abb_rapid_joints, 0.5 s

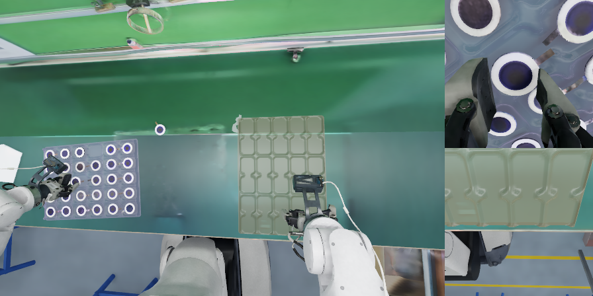R joints -99 71 77 -123 66 3 44, 310 -345 156, 8 0 -100, 1 -100 0, 125. L joints 23 -2 -3 -94 9 -26 -54, 371 495 49, 22 -12 -97, -50 -87 0, 35. Camera 453 -205 835, 6 15 -99, 0 -99 -15
T_ROB_R: MoveAbsJ [-98.5,71.1,77.3,-123.4,65.7,2.9,43.7], vmax, fine, tool0;
T_ROB_R: g_MoveTo 124.5;
T_ROB_L: MoveAbsJ [23.0,-1.6,-2.6,-94.0,8.7,-25.9,-54.0], vmax, fine, tool0;
T_ROB_L: g_MoveTo 35.3;

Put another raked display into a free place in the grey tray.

T_ROB_R: g_MoveTo 126.2;
T_ROB_L: MoveAbsJ [23.8,-2.4,-1.9,-93.3,9.7,-25.7,-52.0], vmax, fine, tool0;
T_ROB_L: g_MoveTo 24.9;
